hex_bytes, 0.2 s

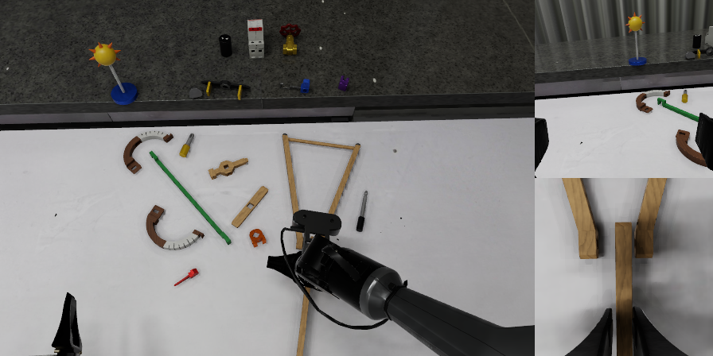R 80 679 176, 5 97 24, 99 -1 -17, 10. L -327 520 81, -7 7 100, 99 10 6, 100. Camera 710, 0 88 48, 100 0 0

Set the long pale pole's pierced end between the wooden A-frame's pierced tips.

7F180483E81B800809FFF800800800800800800000
